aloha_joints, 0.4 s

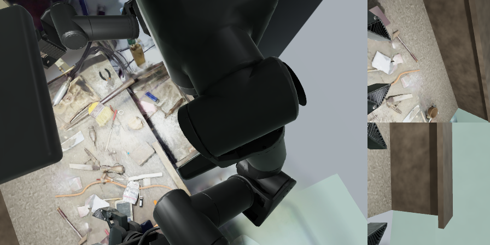R joints 1 -9 -1 -119 -8 41 5, 582 -228 224, 94 14 -30, 15 -99 1, 108. L joints 19 19 27 -151 -1 78 -54, 370 307 230, 69 -36 -63, -38 -92 10, 71. Camera 108 278 788, -11 -27 -96, -92 38 0
[0.323, 0.339, 0.479, -2.629, -0.017, 1.364, -0.942, 0.66, 0.017, -0.150, -0.020, -2.077, -0.139, 0.708, 0.090, 1.00]

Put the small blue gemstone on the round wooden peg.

[0.253, 0.454, 0.372, -2.547, 0.048, 1.454, -1.022, 0.20, 0.017, -0.150, -0.020, -2.077, -0.139, 0.708, 0.090, 1.00]
